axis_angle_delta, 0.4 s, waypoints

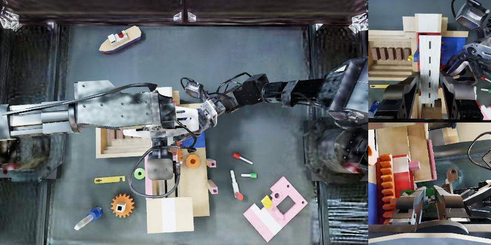R 32 9 125, -56 82 7, 13 0 99, 13. L 60 46 168, -1 0 -100, 8 -100 0, 31. Camera 0 1 699, 12 0 -99, 1 -100 0

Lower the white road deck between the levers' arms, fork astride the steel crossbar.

right rotation: -0.08 -0.39 0.92 0.1; gripper: 0.0
left position: 0.0 0.0 -0.7; rotation: 0.71 -0.17 -0.68 0.2; gripper: 0.0
